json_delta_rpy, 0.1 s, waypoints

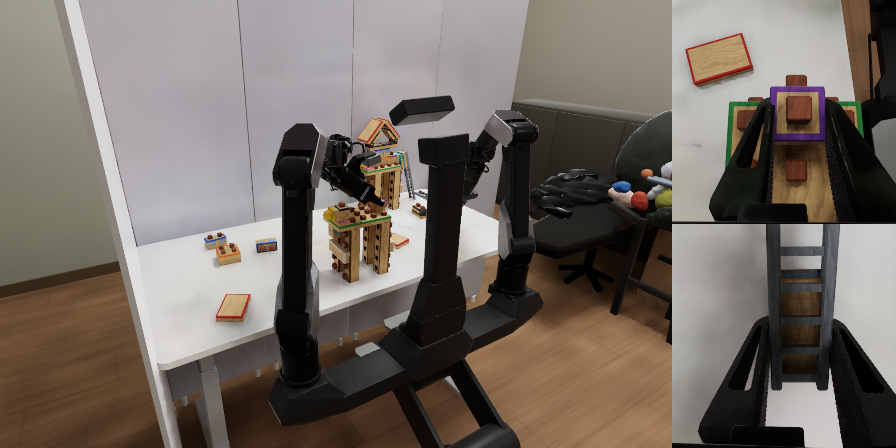R 319 -412 65, 38 0 -93, -1 -100 0, 31. L 225 -16 206, -4 -80 -60, -100 6 -1, 31. Camera -638 602 613, 79 -45 -41, -49 -87 0

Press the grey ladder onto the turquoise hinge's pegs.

{"right": {"position": {"x": -0.1, "y": 0.0, "z": -2.0}, "rotation": {"roll": -0.1, "pitch": -0.4, "yaw": 0.1}, "grip": 0.00}, "left": {"rotation": {"roll": 0.8, "pitch": 0.0, "yaw": -0.1}, "grip": 0.00}}
